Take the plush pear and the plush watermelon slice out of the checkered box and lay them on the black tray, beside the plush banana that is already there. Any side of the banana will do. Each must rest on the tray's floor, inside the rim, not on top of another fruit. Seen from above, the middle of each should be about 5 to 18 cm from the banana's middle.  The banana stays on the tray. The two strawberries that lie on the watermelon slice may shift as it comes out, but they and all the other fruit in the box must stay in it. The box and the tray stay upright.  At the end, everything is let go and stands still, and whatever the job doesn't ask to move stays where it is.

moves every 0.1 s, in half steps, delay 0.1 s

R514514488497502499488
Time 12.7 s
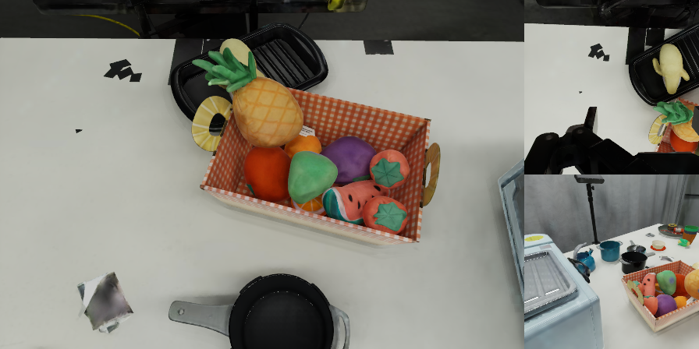C563 R469550353487598517599512506088e472454458

R529526478495502498488
R557552454487506498492
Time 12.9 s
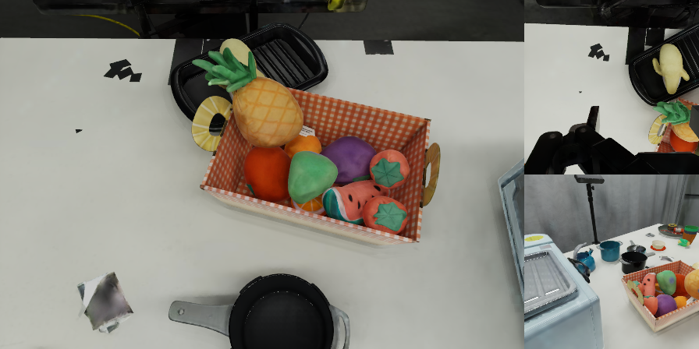C563 R469550353487598517599512506080e472454458

R582574436484510495500
R602592423478512493500
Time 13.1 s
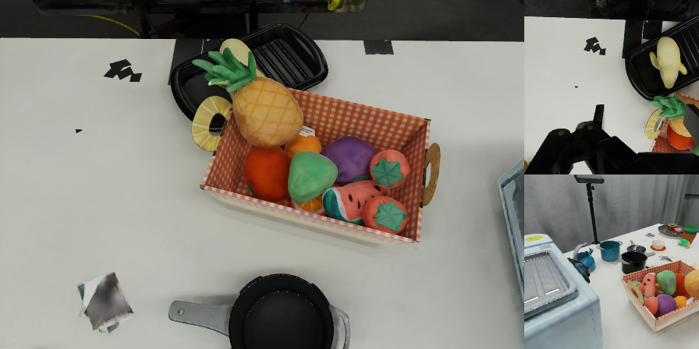C563 R472553350487598514599512506076e473453456

R610600417478512493500
R612604413477514492500
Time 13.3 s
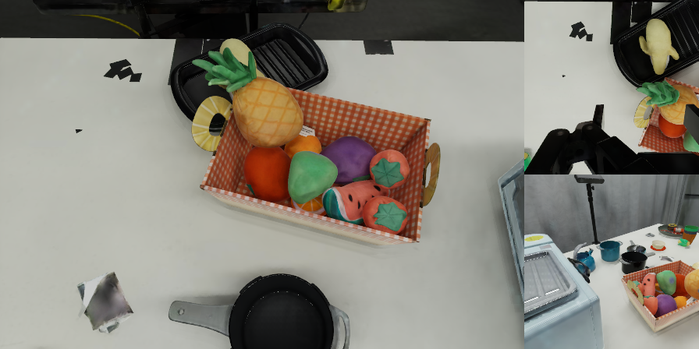C563 R480559344489599508599511503076e473453451

R611606411477514492500
R609608410477516492500
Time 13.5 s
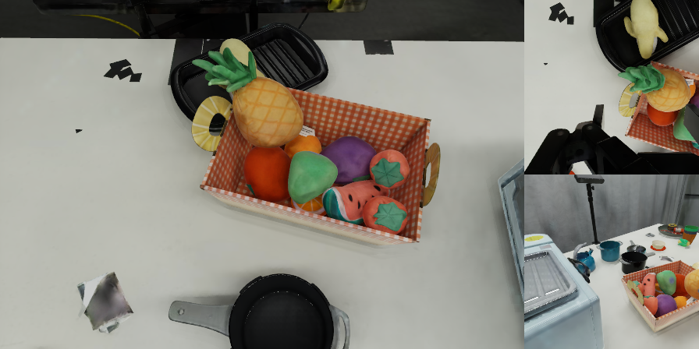C563 R488567338490600502600510500076e474453445

R606608409477514492500
R600612408477514492500
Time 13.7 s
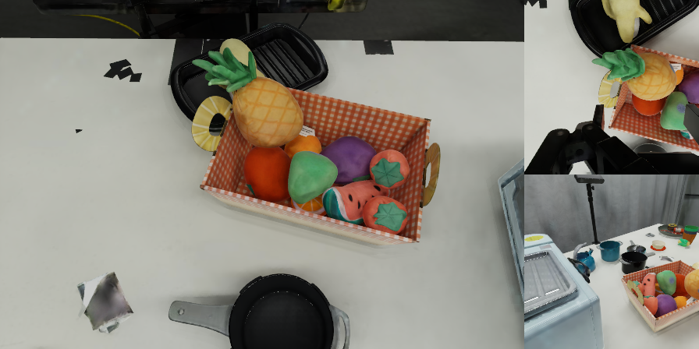C563 R496575332493600497600507496076e476454437

R598614403478514493500
R589612407478512493500
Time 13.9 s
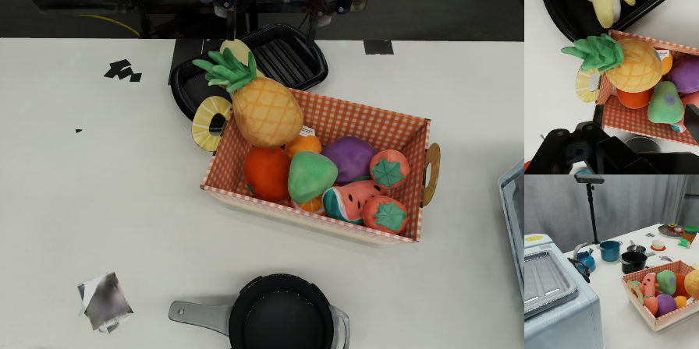C563 R503583327495599491600505493076e477456429

R582608411481512494500
R561590427484510495500
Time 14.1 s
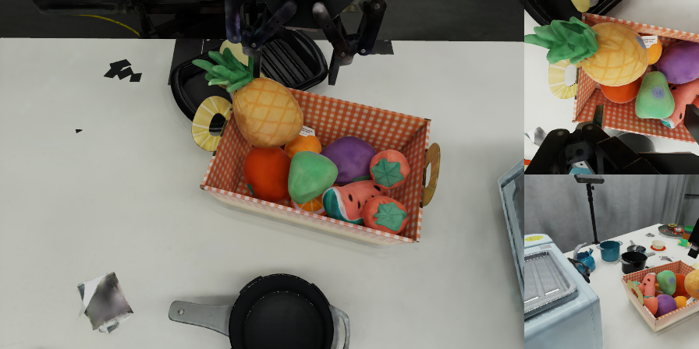C563 R510591322496599486600503491076e478458420

R545570440486508496500
R524540456492506498500
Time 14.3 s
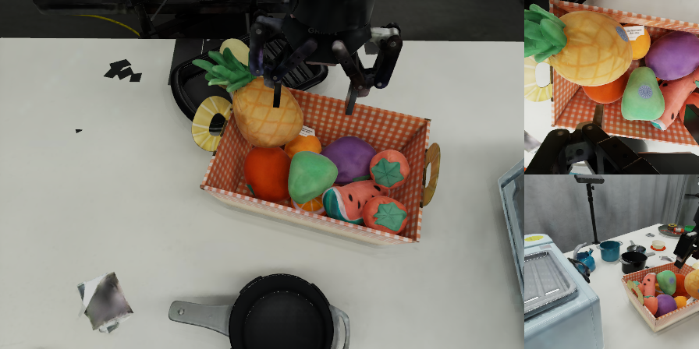C563 R514598318497598483599501489076e479462412

R512516467495504498500
R505500475495504498500
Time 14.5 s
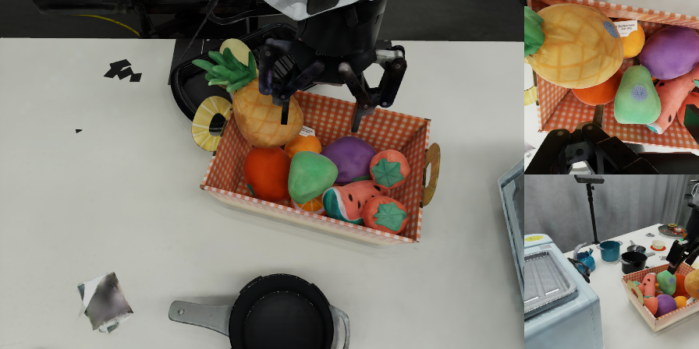C563 R516602316497598482599500488076e480464408

R500494479496502500500
R500494484
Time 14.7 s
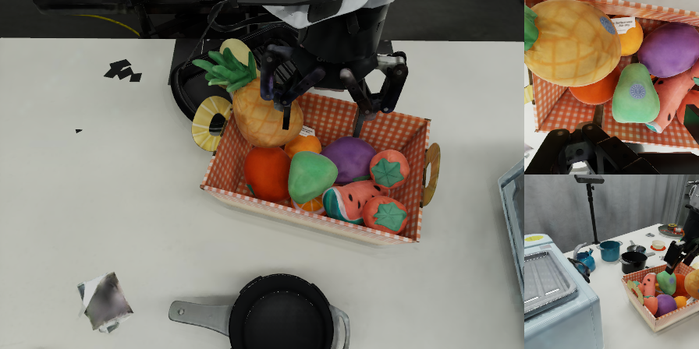C563 R516603315498598481599500487076e480465407

R500496487
R502498490
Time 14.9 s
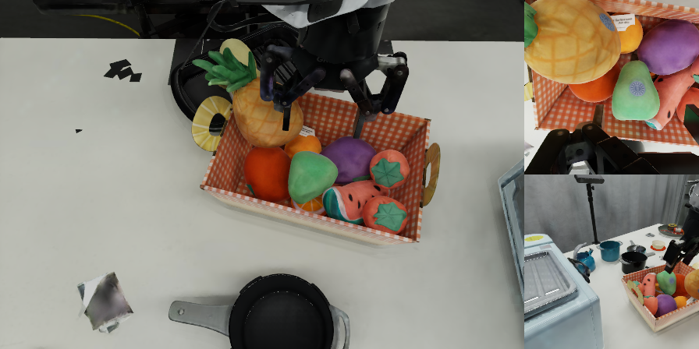C563 R516602314497598481599500487076e480465407

R501500493
hold
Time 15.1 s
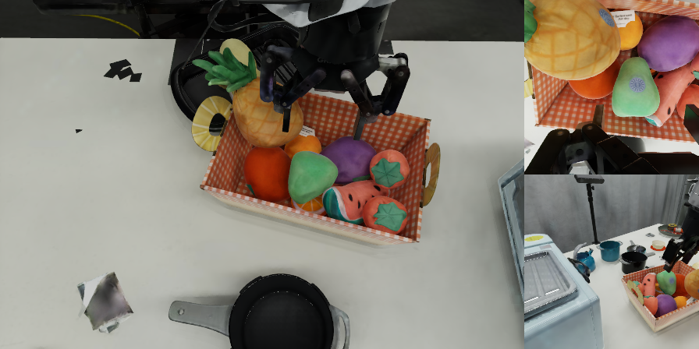C563 R516602313497598480599500487076e480465407

hold
hold
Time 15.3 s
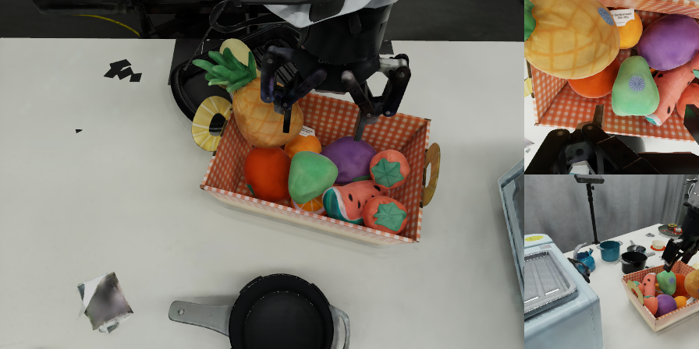C563 R516602313497598480599500487076e481465407

hold
hold
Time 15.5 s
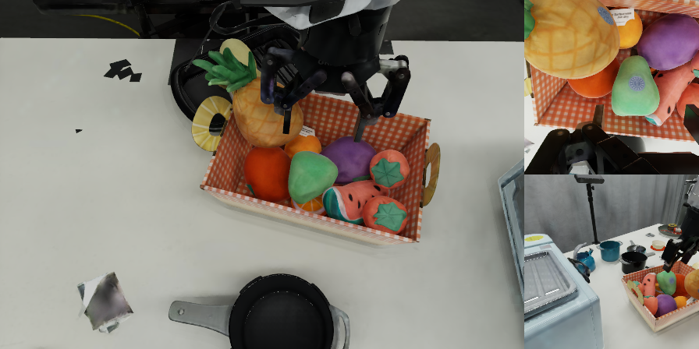C563 R516602313497598480599500487076e481465407

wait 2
R499518494500504500500
R497536486
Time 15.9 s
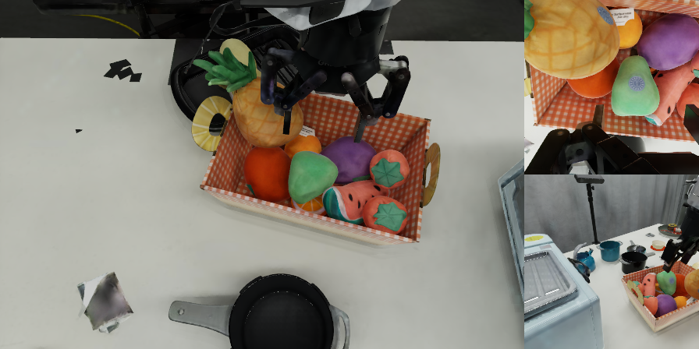C563 R516602313497598480599500486076e481465406

R495564478500506500500
R494586472500506500500
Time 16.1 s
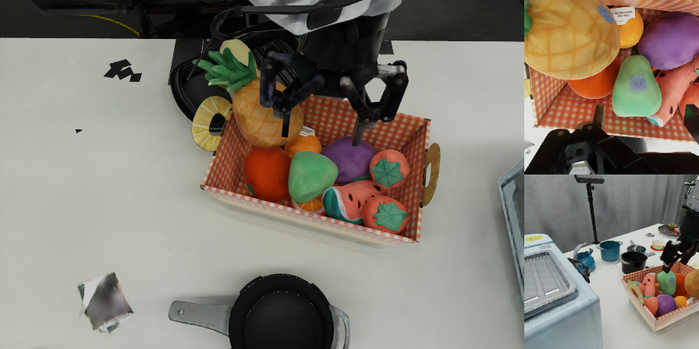C563 R516605312497598479599500485076e481467404

R498588474
R501580477
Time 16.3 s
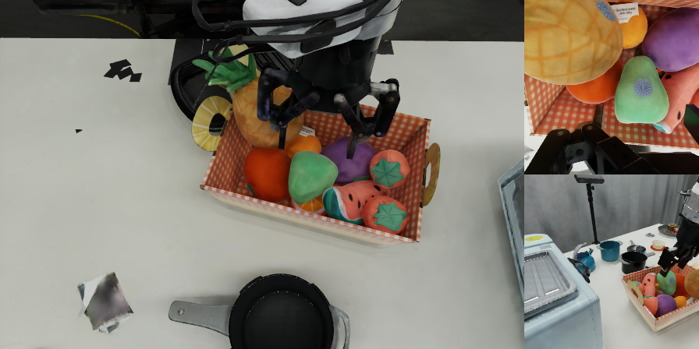C563 R515611310496598480599500484076e482470400

R503562480
R504544482
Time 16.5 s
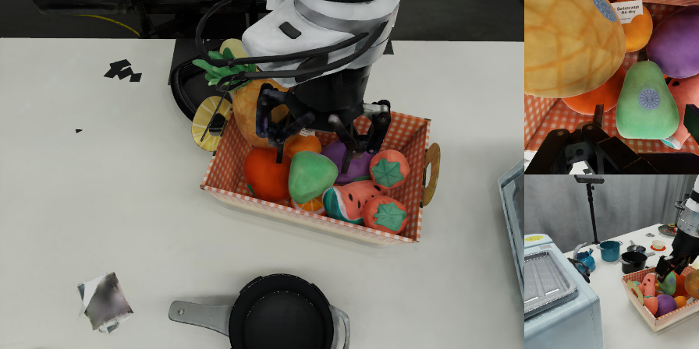C563 R515616309496598480599500483076e483472397

R501524486
R502510490
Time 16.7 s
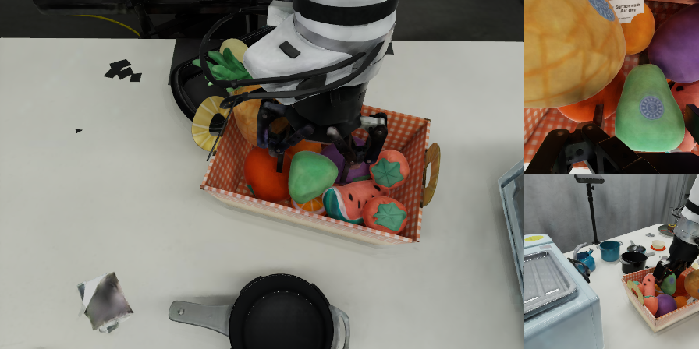C563 R515620308496598480599500483076e484475394

R502502495
hold
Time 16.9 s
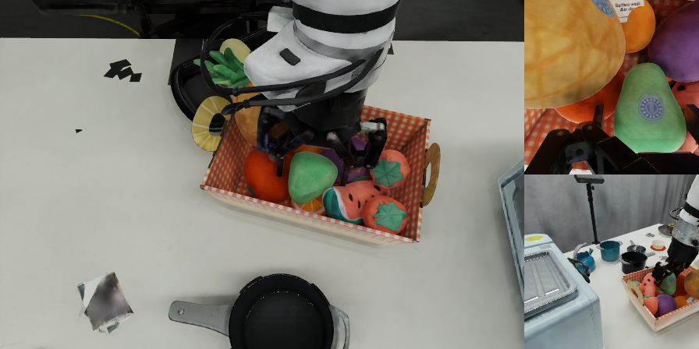C563 R515620308496598480599500483076e484476393

hold
hold
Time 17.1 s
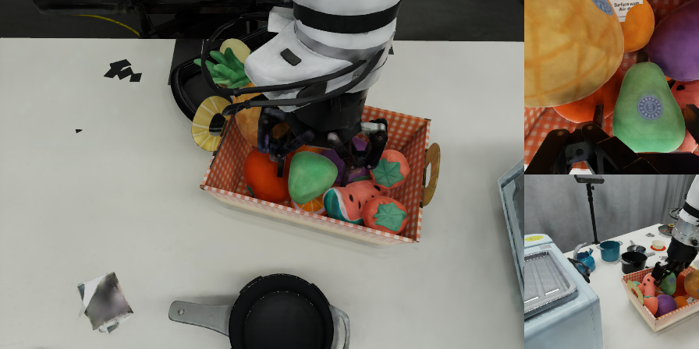C563 R515620307496598480599500483076e484476393

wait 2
R500500500500500500460
R500500500500500500460
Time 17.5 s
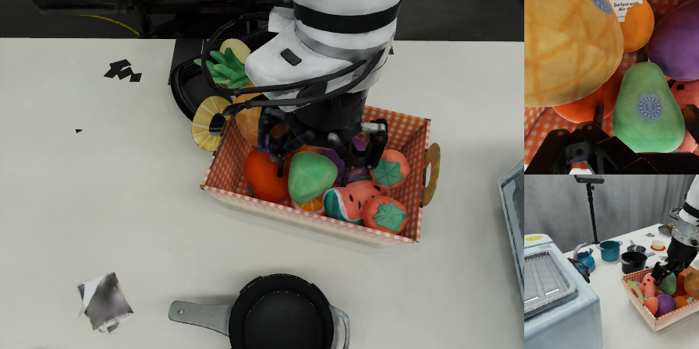C563 R515620307496598480599500483074e484476393

R500500500500500500460
R498502501500500500460
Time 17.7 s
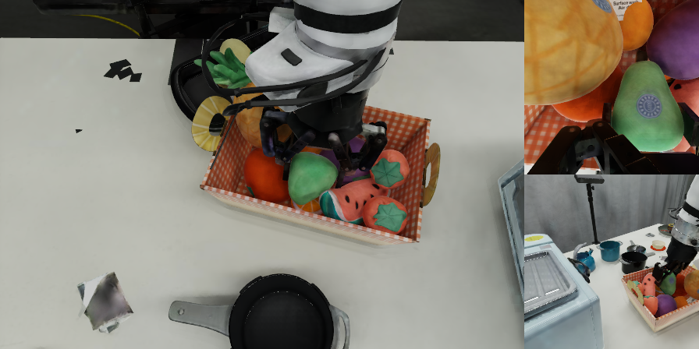C563 R516620307496598479599500483058e484476393

R498502501500500500460
R498500501500500500460
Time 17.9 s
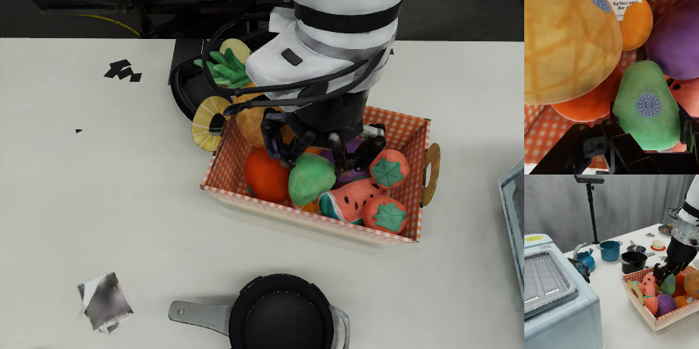C563 R516620307496598479599500483051e484476393

R496500502500500500460
R498500501500500500460
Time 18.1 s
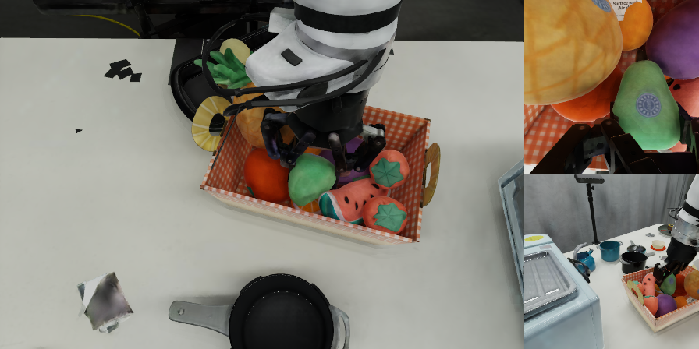C563 R516620307496598479599500483051e484476393

R499480503
R499460503
R498422505
R498386508
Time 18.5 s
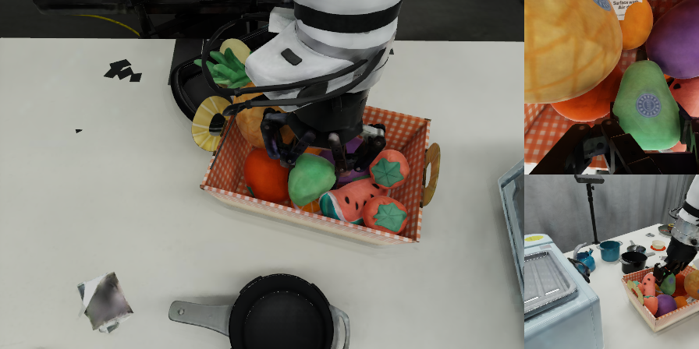C563 R516619307496598479599500483051e484475394

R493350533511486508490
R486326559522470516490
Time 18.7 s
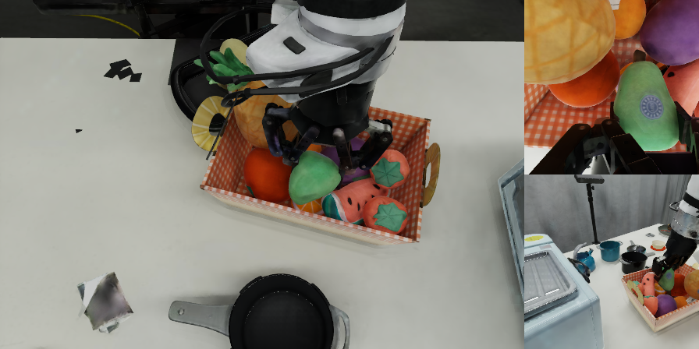C563 R516613305497597478598500483047e483473396

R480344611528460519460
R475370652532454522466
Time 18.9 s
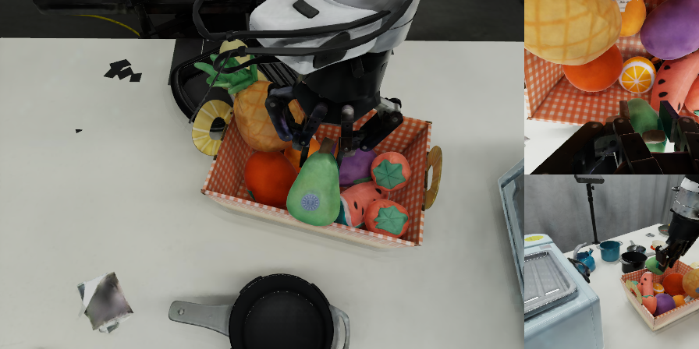C563 R516602307494598482599504489031e481468403

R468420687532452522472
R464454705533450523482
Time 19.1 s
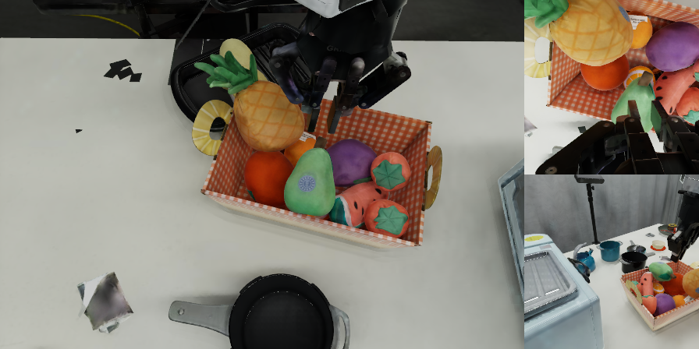C563 R515593315490599487600510500013e480462411

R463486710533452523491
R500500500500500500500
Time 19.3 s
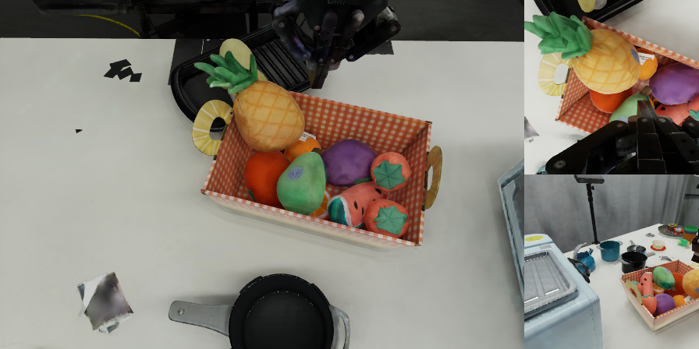C563 R514591328486599493598515513000e480459419

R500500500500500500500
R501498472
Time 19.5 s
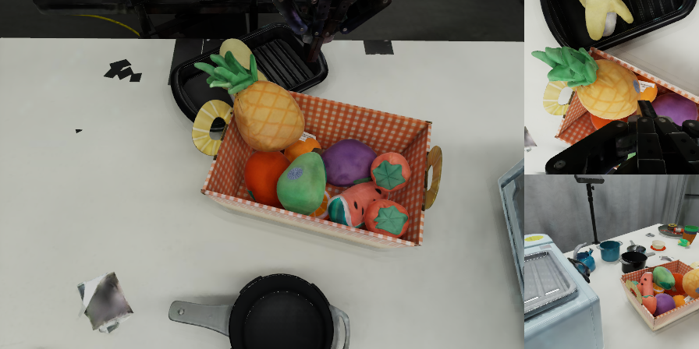C563 R513591333484599494597517516000e480457423

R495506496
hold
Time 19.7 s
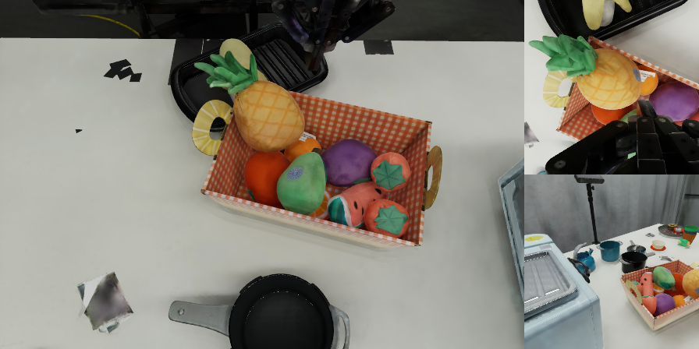C563 R513591331484599494598516514000e480458421

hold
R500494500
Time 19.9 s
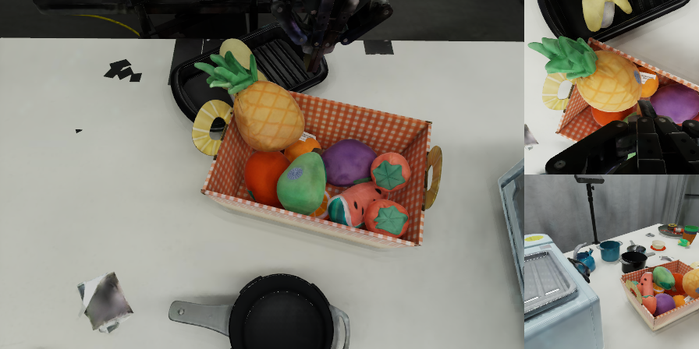C563 R513592331484599494598516514000e480458421

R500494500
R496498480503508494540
